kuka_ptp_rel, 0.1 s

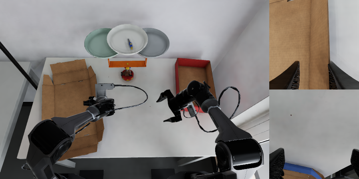R joints 6 98 -66 31 65 63, 297 -154 109, -2 49 -87, -93 -32 -16, 93. L joints -39 106 -63 54 49 -84, 371 174 46, 49 40 -78, 25 -92 -31, 39. Camera -3 1 850, 48 -3 -87, 1 -100 3

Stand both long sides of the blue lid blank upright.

R: PTP_REL {A1 0.00, A2 -0.04, A3 -0.02, A4 -0.02, A5 0.06, A6 0.02}
R: GRIP(93.7)
L: PTP_REL {A1 -0.94, A2 -1.29, A3 -0.68, A4 -1.16, A5 1.74, A6 1.15}
L: GRIP(40.1)
